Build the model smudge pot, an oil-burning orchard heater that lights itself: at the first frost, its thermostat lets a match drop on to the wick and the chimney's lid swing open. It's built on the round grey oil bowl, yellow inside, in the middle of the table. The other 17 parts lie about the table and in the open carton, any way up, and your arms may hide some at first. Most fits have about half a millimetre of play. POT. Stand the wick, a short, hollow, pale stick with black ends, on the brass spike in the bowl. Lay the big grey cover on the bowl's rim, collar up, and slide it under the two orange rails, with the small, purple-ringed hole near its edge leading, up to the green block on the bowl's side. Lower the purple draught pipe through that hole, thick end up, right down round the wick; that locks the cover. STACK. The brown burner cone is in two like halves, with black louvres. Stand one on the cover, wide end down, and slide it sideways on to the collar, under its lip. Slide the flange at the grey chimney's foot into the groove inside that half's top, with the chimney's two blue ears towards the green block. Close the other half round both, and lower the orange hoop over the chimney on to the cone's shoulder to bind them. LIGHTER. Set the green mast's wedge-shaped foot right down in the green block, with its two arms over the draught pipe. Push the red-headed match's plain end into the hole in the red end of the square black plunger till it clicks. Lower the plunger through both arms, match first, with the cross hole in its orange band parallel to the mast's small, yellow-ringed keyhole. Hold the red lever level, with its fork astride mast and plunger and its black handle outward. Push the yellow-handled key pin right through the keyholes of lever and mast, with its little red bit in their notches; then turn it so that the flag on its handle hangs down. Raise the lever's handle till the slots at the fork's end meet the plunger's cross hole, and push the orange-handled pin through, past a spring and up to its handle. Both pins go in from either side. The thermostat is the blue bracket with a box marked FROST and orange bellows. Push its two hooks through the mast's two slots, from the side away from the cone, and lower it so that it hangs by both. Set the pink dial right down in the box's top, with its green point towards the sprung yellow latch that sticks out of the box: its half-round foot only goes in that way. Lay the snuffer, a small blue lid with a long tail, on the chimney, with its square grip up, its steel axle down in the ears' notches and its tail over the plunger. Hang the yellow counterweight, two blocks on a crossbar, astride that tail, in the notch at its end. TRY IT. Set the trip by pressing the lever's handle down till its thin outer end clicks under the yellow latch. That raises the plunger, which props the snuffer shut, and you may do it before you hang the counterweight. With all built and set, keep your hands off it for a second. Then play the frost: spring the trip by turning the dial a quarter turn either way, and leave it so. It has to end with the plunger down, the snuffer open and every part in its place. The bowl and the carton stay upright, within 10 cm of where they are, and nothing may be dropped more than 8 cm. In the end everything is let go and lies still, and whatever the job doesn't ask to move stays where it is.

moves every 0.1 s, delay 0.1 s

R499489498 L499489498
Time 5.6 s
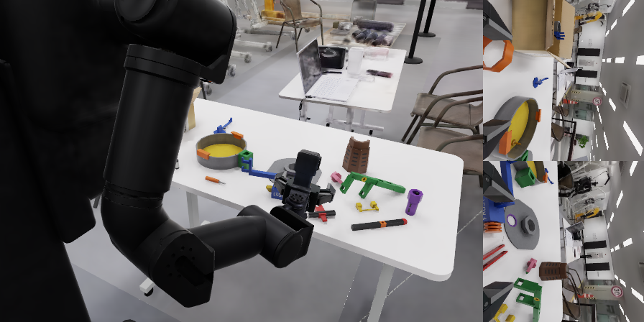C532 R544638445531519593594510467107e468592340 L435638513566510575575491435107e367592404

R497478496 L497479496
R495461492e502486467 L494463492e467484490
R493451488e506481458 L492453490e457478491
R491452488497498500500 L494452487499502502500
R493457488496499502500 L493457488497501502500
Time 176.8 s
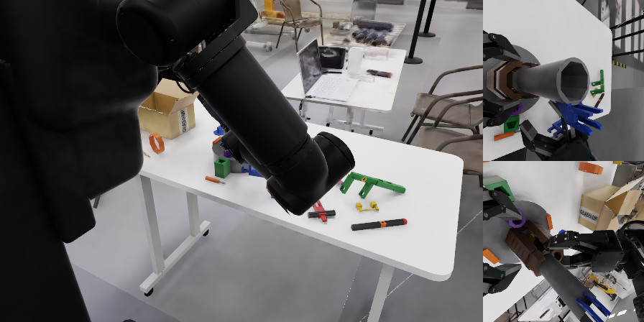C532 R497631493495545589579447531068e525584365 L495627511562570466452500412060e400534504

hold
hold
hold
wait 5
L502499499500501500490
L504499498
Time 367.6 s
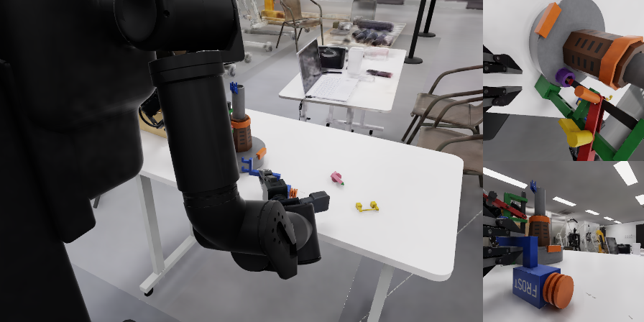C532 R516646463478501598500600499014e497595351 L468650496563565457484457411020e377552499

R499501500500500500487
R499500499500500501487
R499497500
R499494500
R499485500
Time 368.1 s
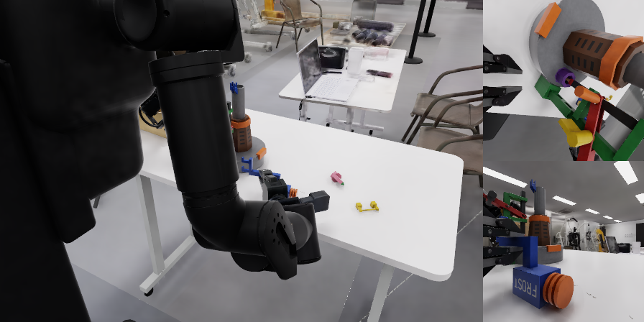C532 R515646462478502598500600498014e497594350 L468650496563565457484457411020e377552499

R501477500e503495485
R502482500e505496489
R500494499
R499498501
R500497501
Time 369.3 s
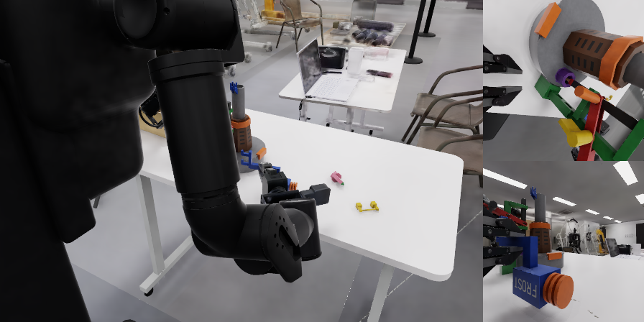C532 R516640462478500598500600500014e498593345 L468650496563565457484457411020e377552499

R507501467
R507501463
R507501463
R506498467497499496490
R503494472495497494490
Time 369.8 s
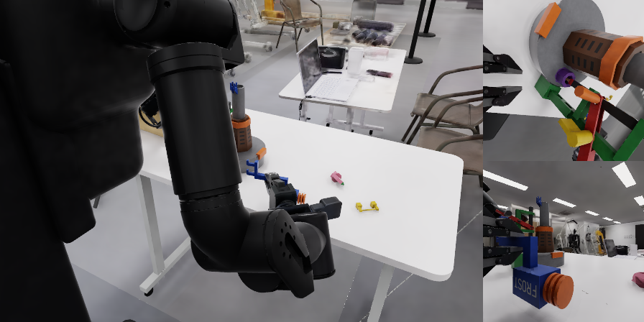C532 R519639445478502598502600498014e499588335 L468650496563565457484457411020e377552499

R499488486492495490490
R494484498490494487490
R492478507490494486490
R491479508490493486490
R491478509490493486490
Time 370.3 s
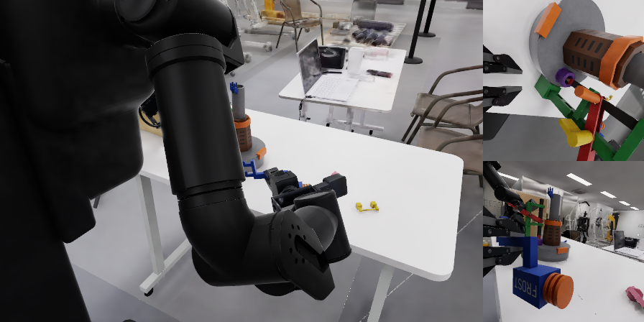C532 R517632444472525593524595482014e502583327 L468650496563565457484457411020e377552499

R492479510490493486490
R492478510490493486490
R493477511490493485490
R493476511491493485490
R492477512491492485490
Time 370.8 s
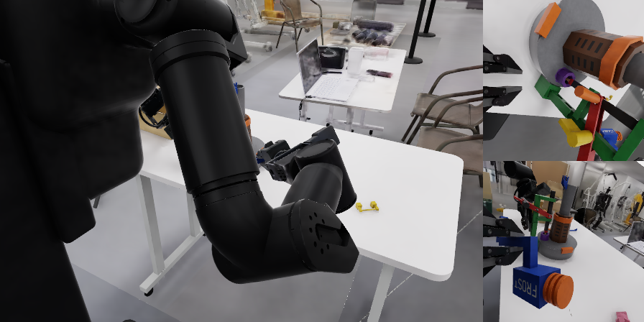C532 R513622449472553580552578467014e510580329 L468650496563565457484457411020e377552499

R491478512490492485490
R492477513490492485490
R493478512492492485490
R495480512493492484490
R497487511496492484490
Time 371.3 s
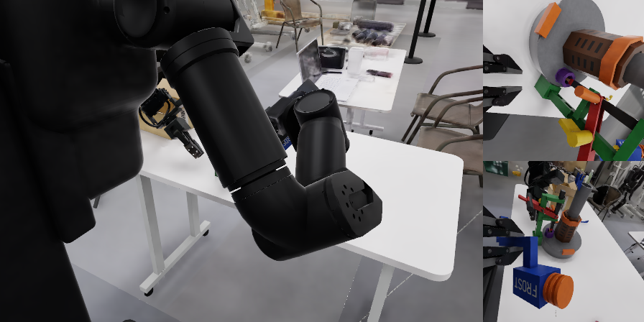C532 R510613454478572566573557462014e520579337 L468650496563565457484457411020e377552499

R499491512500491484490
R502497509503491483490
R503499509504490483490
R503501507504490483490
R504500508504491483490
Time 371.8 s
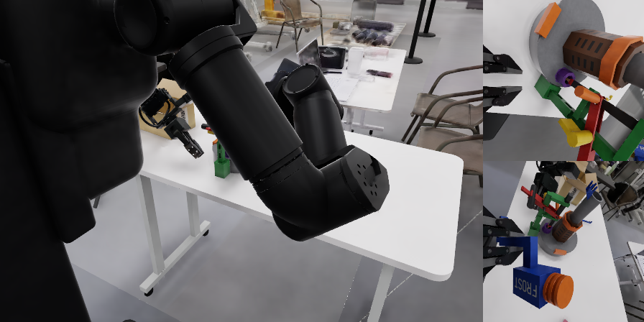C532 R512612459490574567593531479014e527578344 L468650496563565457484457411020e377552499

R502500507504491484490
R502500508504490484490
R501500505502494490490
R502500504502495490490
R504501506503493487490
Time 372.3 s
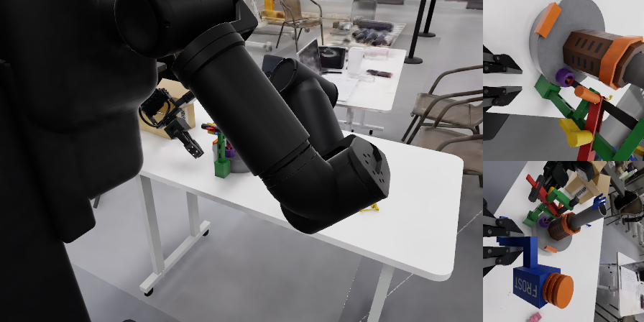C532 R513612462497572570599512492014e529577346 L468650496563565457484457411020e377552499

R501500504503494490490
R501500504503494489490
R503501506503493486490
R501501505502494490490
R500499503501498496490
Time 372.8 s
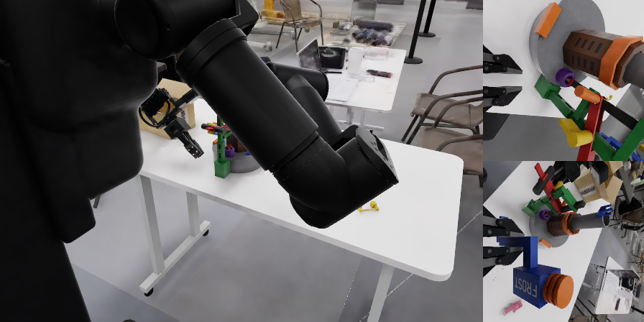C532 R513613464503569573600492504014e532575347 L468650496563565457484457411020e377552499

hold
hold
hold
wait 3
R502500503502496493490
R504501506504492487490
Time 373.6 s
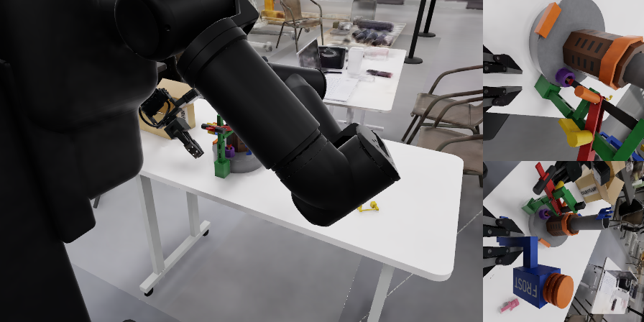C532 R514612466506566575598484507014e534573348 L468650496563565457484457411020e377552499

R502502506504490484490
R502503506503490484490
R501502506503490484490
R502502507504490484490
R500503506504490484490
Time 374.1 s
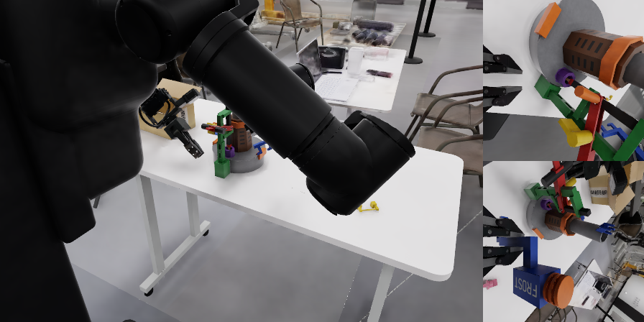C532 R515612469510559580589458520014e537569349 L468650496563565457484457411020e377552499

R501505505504491484490
R495507502505490486490
R489509500506489487490
R483513496507488488490
R479515495509488489490
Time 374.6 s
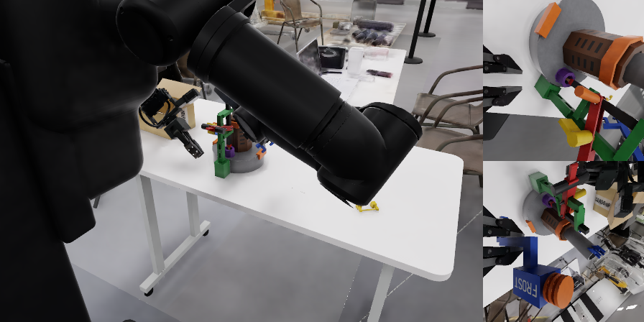C532 R511614471508545589570434527014e540566349 L468650496563565457484457411020e377552499

R478517493509488490490
R478517492508487490490
R478517493508487490490
R479516494509488490490
R478515495509488490490
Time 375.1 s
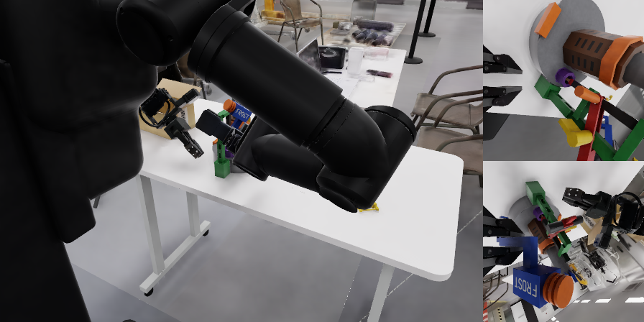C532 R499619469493528596549417527014e539567348 L468650496563565457484457411020e377552499

R477515495509488490490
R477514496510488490490
R477514496509488490490
R477513496509488490490
R477512496510487489490
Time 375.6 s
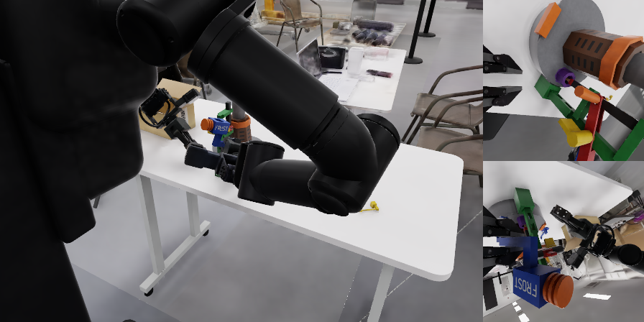C532 R487625467476513596527406519014e536571351 L468650496563565457484457411020e377552499

R477513496510487489490
R478514496509488490490
R487509498505493495490
R489508498505494495490
R487507498507492493490
